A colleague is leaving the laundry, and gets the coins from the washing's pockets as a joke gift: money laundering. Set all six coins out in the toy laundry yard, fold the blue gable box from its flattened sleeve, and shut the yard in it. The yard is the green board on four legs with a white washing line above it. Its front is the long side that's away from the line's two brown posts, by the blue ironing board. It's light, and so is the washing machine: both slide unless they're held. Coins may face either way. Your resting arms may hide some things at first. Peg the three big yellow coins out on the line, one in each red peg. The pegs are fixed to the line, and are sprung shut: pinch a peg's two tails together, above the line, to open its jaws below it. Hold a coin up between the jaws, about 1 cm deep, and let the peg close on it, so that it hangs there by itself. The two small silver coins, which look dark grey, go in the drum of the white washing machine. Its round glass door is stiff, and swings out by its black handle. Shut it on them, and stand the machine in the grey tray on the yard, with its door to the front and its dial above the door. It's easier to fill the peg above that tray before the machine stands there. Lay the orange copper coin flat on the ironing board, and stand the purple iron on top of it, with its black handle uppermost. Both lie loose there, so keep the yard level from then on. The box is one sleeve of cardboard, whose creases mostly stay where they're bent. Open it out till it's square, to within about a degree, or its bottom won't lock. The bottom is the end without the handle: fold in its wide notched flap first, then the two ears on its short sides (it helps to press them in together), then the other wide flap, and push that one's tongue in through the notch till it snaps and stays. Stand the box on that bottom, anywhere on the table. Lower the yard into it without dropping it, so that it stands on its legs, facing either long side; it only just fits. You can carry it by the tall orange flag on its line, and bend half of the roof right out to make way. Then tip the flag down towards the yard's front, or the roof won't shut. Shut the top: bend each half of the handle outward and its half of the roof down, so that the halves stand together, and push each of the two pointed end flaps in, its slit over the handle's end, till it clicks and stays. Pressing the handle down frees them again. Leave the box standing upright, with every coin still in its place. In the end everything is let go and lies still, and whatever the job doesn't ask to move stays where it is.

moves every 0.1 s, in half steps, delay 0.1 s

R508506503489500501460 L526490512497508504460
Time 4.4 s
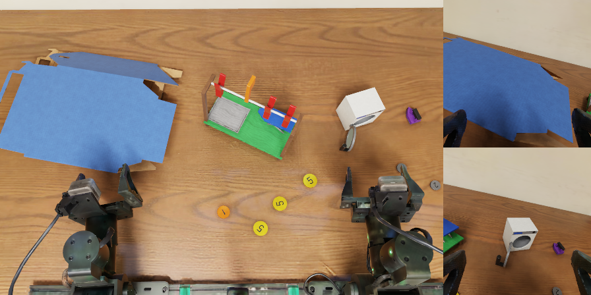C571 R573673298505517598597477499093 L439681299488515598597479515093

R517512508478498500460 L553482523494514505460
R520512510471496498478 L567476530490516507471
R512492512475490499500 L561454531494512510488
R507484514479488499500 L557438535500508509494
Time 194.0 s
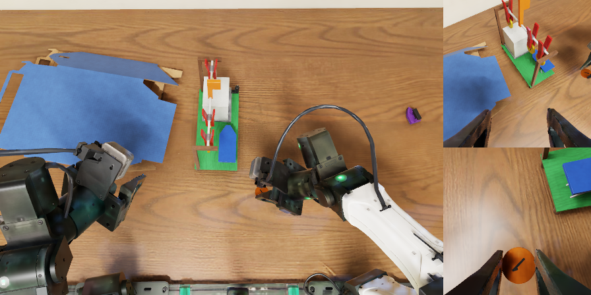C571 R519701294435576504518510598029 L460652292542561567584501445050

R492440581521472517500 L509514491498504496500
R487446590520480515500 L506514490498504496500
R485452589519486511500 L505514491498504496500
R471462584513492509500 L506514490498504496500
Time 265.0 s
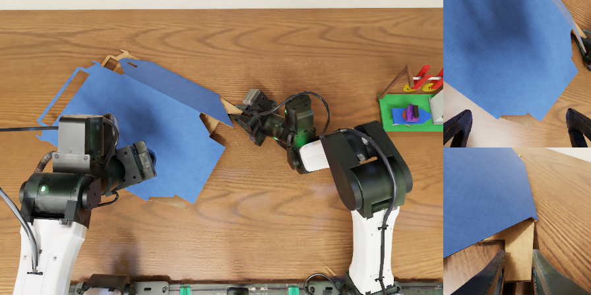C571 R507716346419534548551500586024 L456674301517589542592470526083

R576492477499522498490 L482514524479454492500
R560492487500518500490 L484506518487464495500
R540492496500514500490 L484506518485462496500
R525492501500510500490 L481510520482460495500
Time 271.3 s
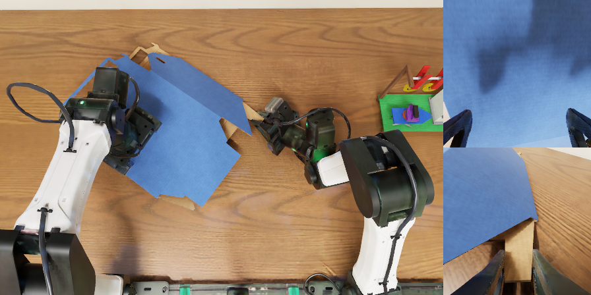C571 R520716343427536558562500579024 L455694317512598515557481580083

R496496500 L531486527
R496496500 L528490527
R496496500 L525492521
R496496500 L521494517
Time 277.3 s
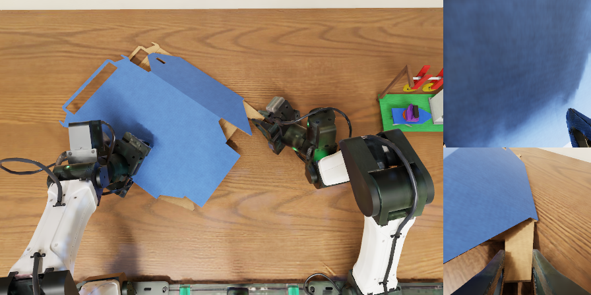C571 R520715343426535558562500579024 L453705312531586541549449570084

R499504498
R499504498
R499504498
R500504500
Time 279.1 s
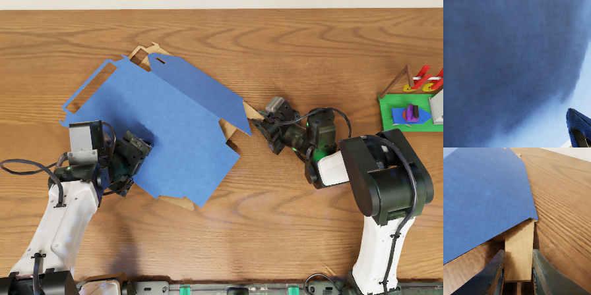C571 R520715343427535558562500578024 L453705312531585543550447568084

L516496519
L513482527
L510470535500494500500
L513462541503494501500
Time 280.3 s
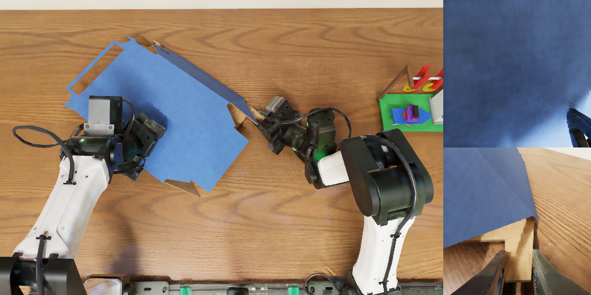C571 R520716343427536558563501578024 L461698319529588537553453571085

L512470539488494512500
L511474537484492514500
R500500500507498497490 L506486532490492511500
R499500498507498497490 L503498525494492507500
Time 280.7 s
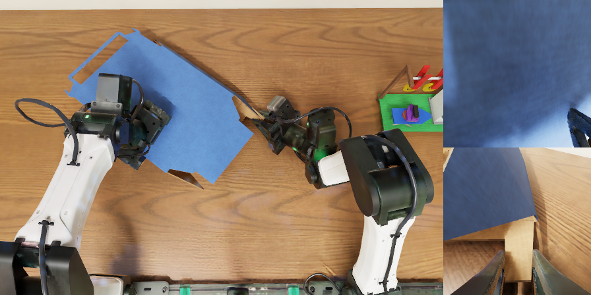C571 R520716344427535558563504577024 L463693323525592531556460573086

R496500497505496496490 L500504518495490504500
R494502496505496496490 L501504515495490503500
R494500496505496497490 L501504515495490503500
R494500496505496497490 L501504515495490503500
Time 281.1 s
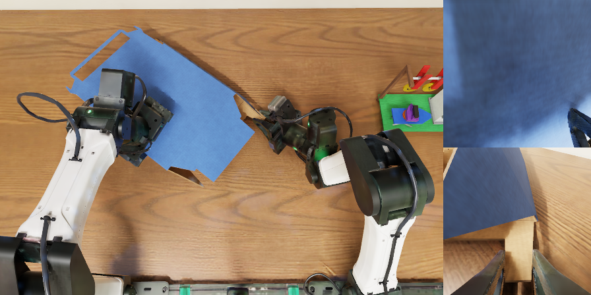C571 R521716344427535559563503577024 L463693323525592530556461573086

R494500496505496497490 L501504515495490503500
R494500496505496497490 L501504515496490502500
R494502496505496497490 L501504515496490502500
R494500496505496497490 L500504513495490503500
R494502496505496497490 L500504513495490503500
R494502496505496497490 L501504515496490502500
R494502496505496497490 L501504515496490502500
R494502496505496497490 L500504513495490503500
R494502496505496497490 L500506513495490503500
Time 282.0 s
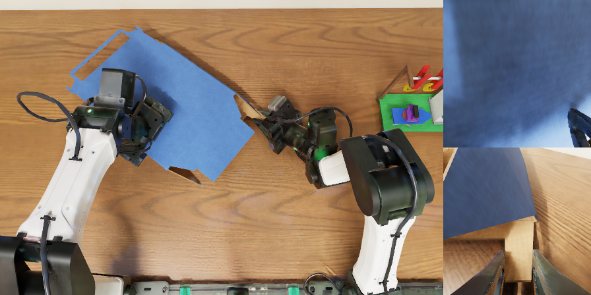C571 R521716344427535559563503577024 L463692323525592530556461573086

R494500496503496496490 L500504513496490502500
R494500496503496496490 L500504513496490502500
R494500496503496496490 L500510518494494505500
R494500496 L498514523492496506500
R494500496 L501512526488496508500
R494500496 L504510527487494510500
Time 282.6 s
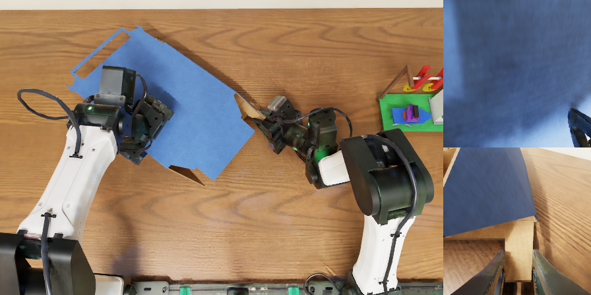C571 R521716344427535559564502577024 L463692324525592529557462573086

R493500494 L506510526487494510500
R493500494 L508514525487492510500
R492500493 L508516525485492511500
R492500493 L508518523485490511507
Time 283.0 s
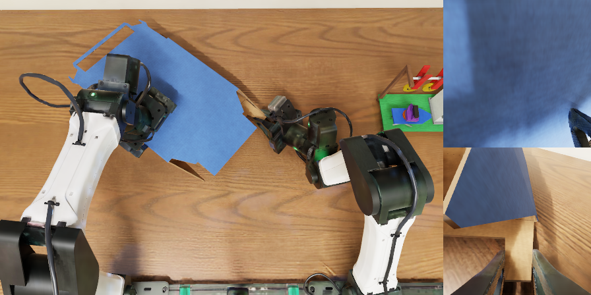C571 R521716344428535560564501577024 L464690327522594526559465573087

R489500492 L508522521486490509500
R489500492 L509526518486490509500
R489500490500494500490 L509526520485488510500
R487500491499494503490 L509530518485488510500
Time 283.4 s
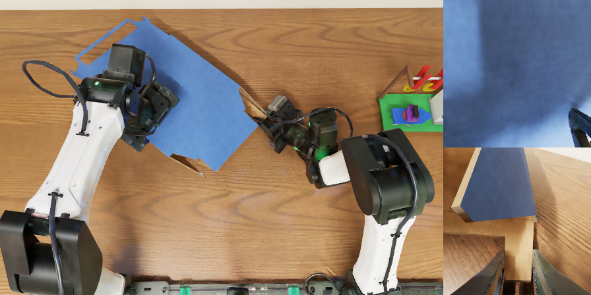C571 R522716345429535560564499577024 L465688329520595524561468573087

R486500489499494503490 L507532514487488506500
R485500487497492504490 L506536508487488506500
R484500485497492504490 L505536506486488504500
R484500485497492504490 L505536506486488504500
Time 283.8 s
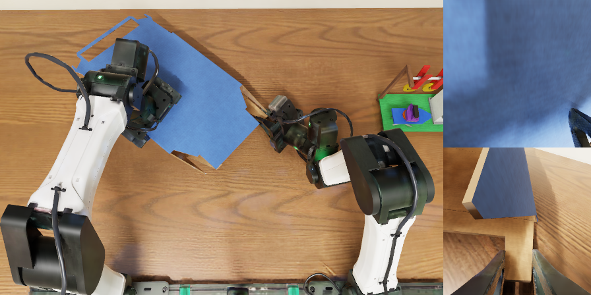C571 R522716345429535561565498576024 L466687330519595524562470573087

R484500485495492504490 L505536506486488504500
R484500485495492504490 L505536506486488504500
R484500485495492504490 L505536506486488504500
R484500485495492504490 L504536505486488504500
R484500485497492504490 L502542504486488504514
R484500485495492504490 L498546501486490504506
R484500485494492505490 L495546498487492506500
R482500486489494510490 L489544496489494505500
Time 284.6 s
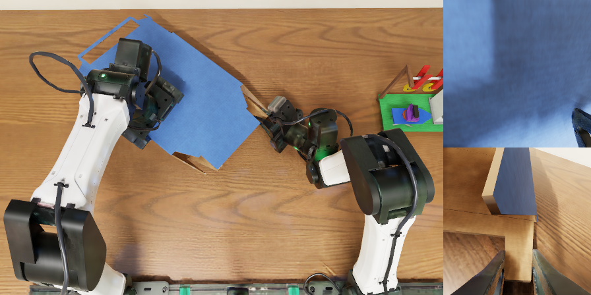C571 R522716345430536562564494577024 L466689330518596522561471574093

R482498486489494510490 L488546493488496508500
R482498484489494510490 L485550492488496508500
R482498484487494510490 L487550495485496510500
R482498484488494512490 L491550500483496510500
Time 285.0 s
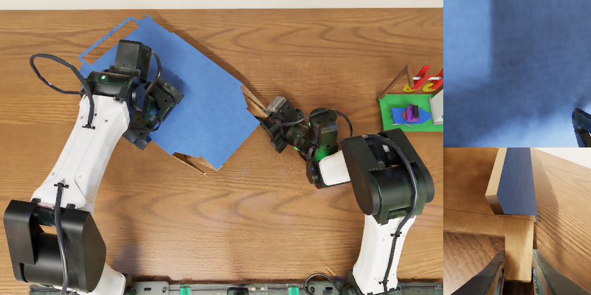C571 R522716345430536562564493577024 L466689330519596523561470574094

R482498484488494512490 L494550505481496511500
R482498484488494512490 L497552508482496513500
R482498484487494510490 L496552506482496513500
R481500483487492510490 L496554500481494511500
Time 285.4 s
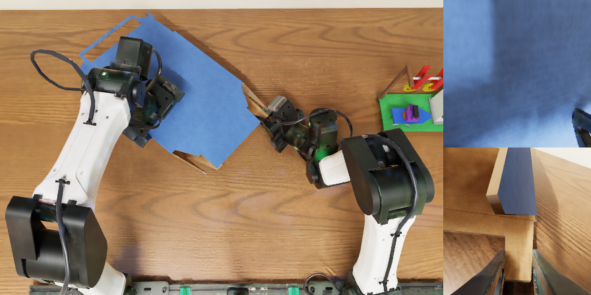C571 R523716346431536563565493576024 L466689331518596522562471573094

R480498481490492511490 L495554498483494510500
R480498481489492510490 L495554498483494510500
R480500481489492510490 L494556496483494510500
R480498481489492510490 L495556498483494510500
R480498481489492510490 L494556496483494510500
R480498481489492510490 L494556496483494510500
R480498481489492510490 L489554492486492507500
R480498481489492510490 L485552487489492505500
R480498481489492510490 L482552480494492501500
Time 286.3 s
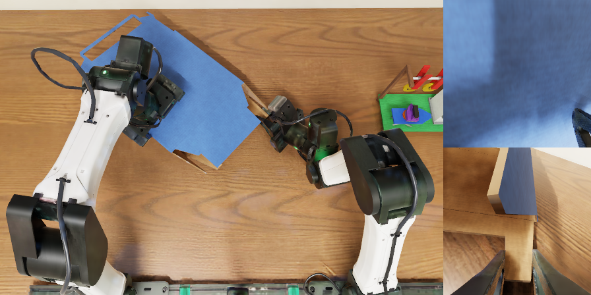C571 R523716346431536563565493576024 L466689332518596523562471573094

R480498481488492512490 L478546477496492500500
R480498481486492513490 L475540474495494498500
R480498481485494516490 L476532472496494497500
R481498483484494517490 L472528469495494498500
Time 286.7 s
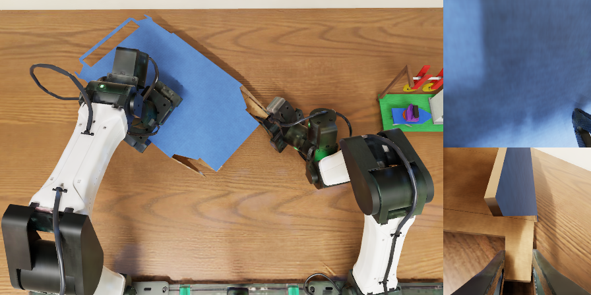C571 R522716345431536563563489577024 L465692330521594527560466573094

R484496485482496518490 L472524469494496501500
R490496489482498518490 L471522472492498502500
R495496494484502517490 L471522472493498503500
R496496495483502515490 L468522471492498506500
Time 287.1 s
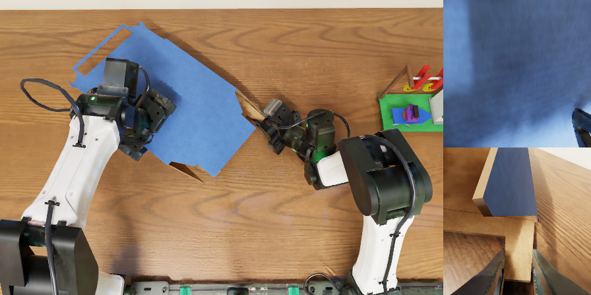C571 R520716344428536560560490579024 L463692326523593527558464573094

R499498498483504515490 L467522472490498507500
R503496501483506515490 L467520472487498510500
R503496501483506515490 L464516471484496514500
R503496501483506515490 L469514477488496512500
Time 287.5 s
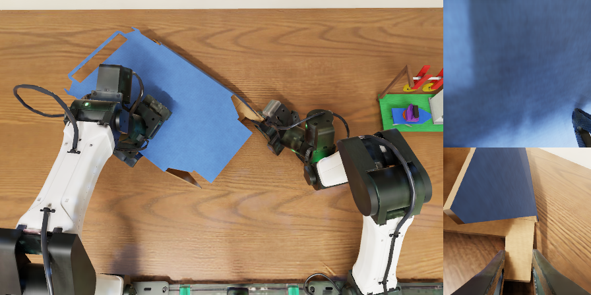C571 R520716343427536558559490580024 L461693322523594525559467574094

R504496503484508514490 L469512481489496514500
R504496505484508514490 L468510480487496515500
R506496504484508514490 L467508482487496515500
R506496504484508514490 L466506485487498515500
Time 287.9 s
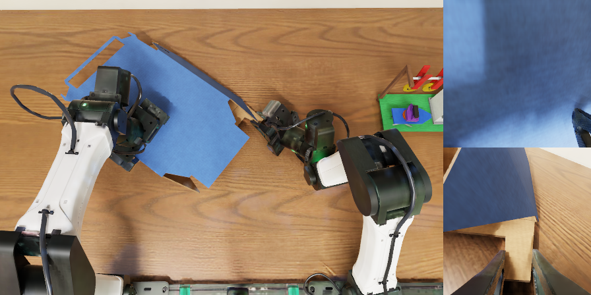C571 R519716343426535558559491580024 L459693320521595522559470575094

R507498506485508511490 L466506485488498517500
R508498507485510511490 L465506486487498519500
R509498509487510510490 L467506491489498519500
R509498509489510510490 L469508495492498517500
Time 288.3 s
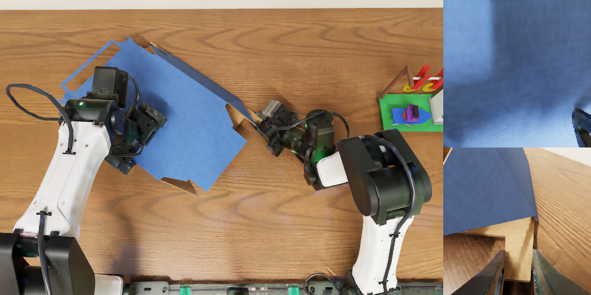C571 R519716342425535556558494581024 L458693317519597518559474576094

R510498511490510507490 L472508498494498516500
R511498510490510507490 L472510498494498516500
R511498510490510507490 L473510499494498516500
R510498511490510507490 L472510498494498516500
R510498511490510507490 L472510498494498516500
R510498511490510507490 L472510498494498516500
R511498510490510507490 L472510498494498516500
R511498510490510507490 L472510498494498516500
R510498511490510507490 L473508499493498514500
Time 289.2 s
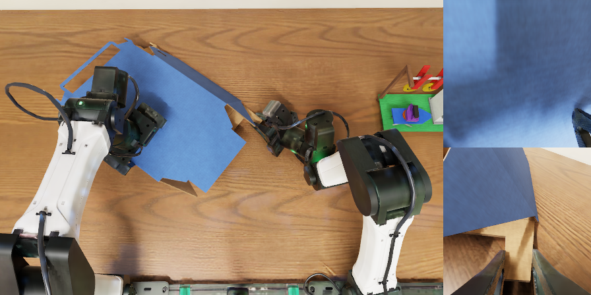C571 R519716342425535556558495581024 L457693317518597517560476576094

R510498511492510506490 L479508503497498512500
R512498512492510506490 L483508506498498510500
R512498512492510506490 L485508505499498507500
R512498512492510506490 L485508505499498507500
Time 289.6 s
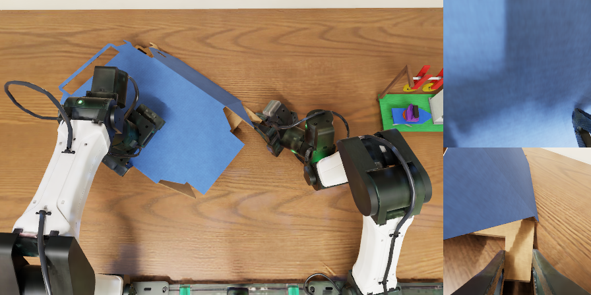C571 R519716342425535556558496581024 L456693316516598515561478576094

R511498510492510506490 L485508505499498507500
R511498510492510506490 L485508505497498508500
R511498510492510506490 L485508505497498508500
R512498512492510506490 L486508507499498507500
R511498510494510505490 L486508507499498507500
R510498511494510505490 L487508506499498507500
R511498510494510505490 L486508504499498507500
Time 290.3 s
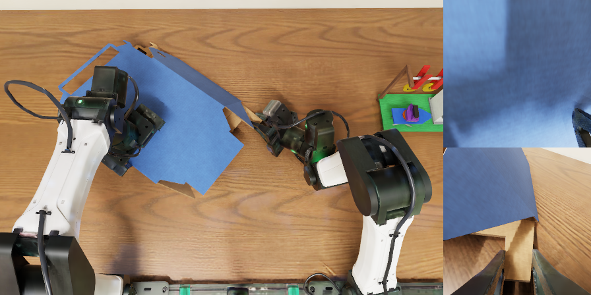C571 R519716342425535556559496581024 L456693316515598515561479576094

R511498510493510503490 L486508504498496505500
R511500510493510503490 L488508503498496505500
R511498510494510505490 L489508505498496505500
R511498510494508505490 L488508503498496505500
R511498510493508503508 L488508503498496505495
R511498510493508503500 L488508503498496505495
R510498511495508504500 L488508503498496505495
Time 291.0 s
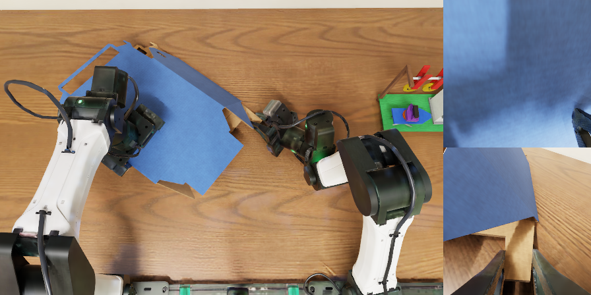C571 R519716342425535556559497581024 L456693316515598515561479576093

R510498513495508504500 L490508502498496505508
R512498512495508503500 L490510502498496505500
R512498512495508503500 L490510502497496504500
R512498512495508503500 L490510502497496504500
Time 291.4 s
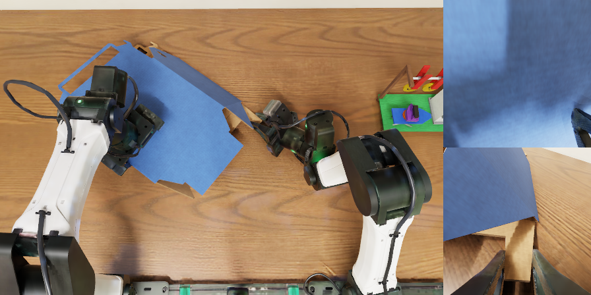C571 R519716342425535556559497581024 L456693316515598515561479576092

R510498513495508504500 L488512499497496504500
R510498513495508504500 L488516497497496504500
R510498513495508503500 L486520493499494503500
R512498512495508503500 L486524489499494503500
R512498512495508503500 L486526484499492503500
R510498513496510502500 L485526483496492502500
R510498513496510502500 L487526482496492502500
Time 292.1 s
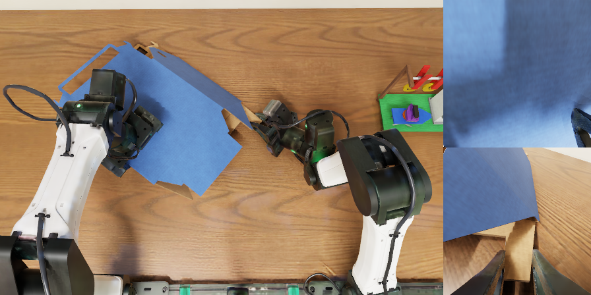C571 R518716342425535556559498581024 L455694316514598517562478576092

R512498512495510503500 L487526482496492500500
R513498514496510502500 L490524483497492499500
R513498514496510502500 L490522483497492499500
R513498514496510502500 L492520484499492498500
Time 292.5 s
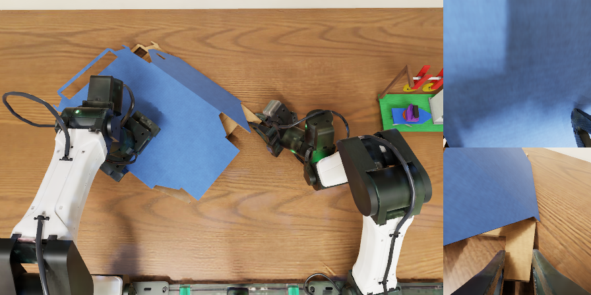C571 R518716342424535555558498581024 L453696314513598516561479576092

R513498514496510502500 L494520483501492497500
R513498514496510502500 L497514488501492497500
R513498514496510502500 L500506491500492496500
R513498514496510502500 L504498498502494495500
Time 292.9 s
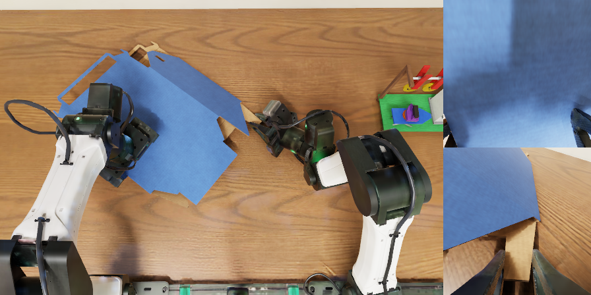C571 R518716341424535555558498581024 L452699312511598515561481577091

R513498514496510502500 L504498500504494494500
R513498514498510501500 L506498499503494492500
R511498515500508500500 L506496499503494492500
R513498514500508500500 L506496499503494492500
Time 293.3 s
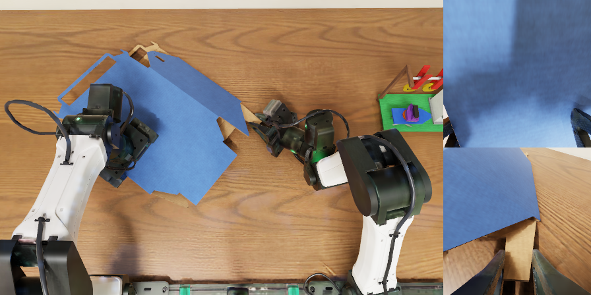C571 R518716341424535555559500581024 L451700311511598515561481577091

R513498514500508500500 L506496499503494492500
R513498514500508500500 L506496499503494492500
R513498514500508500500 L506496499503494492500
R511498515500508500500 L506496499503494492500
R513498514502508499500 L507494501503496492500
R513498514502508499500 L508494503504496494500
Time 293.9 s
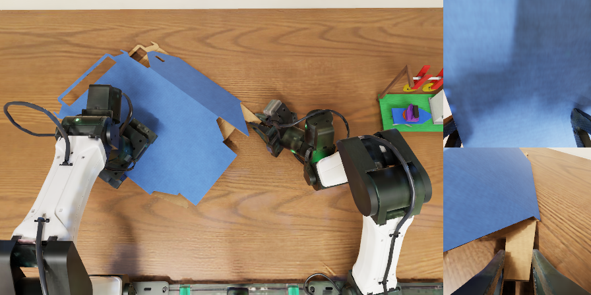C571 R518716341424535555559501581024 L451700311511598515559481578091

R513498514502508499500 L508494503
R513498514502508499500 L508496503
R513498514502508499500 L507496501
R513498514502508499500 L507496501
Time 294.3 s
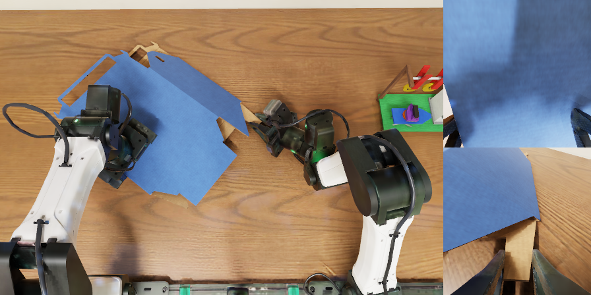C571 R518716341424535555559501581024 L451700311511598516558481579091

R513498514502508499500 L507496501
R510498513502508499500 L508496503
R508498512502506499500 L508496503
R507498510501506497500 L508496503
R507498510 L508496503
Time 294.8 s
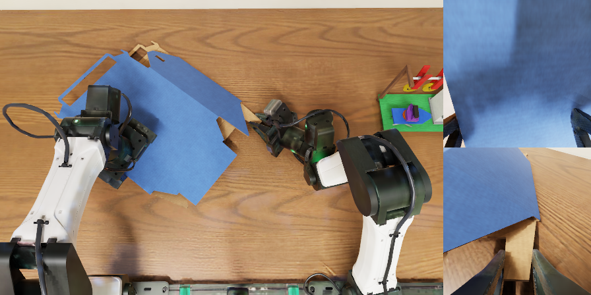C571 R518716342424535555560501580024 L451700311511598516558481579091

R507498510 L508496503
R507498510 L507496501
R507498510 L507496501
R506498508 L504498500
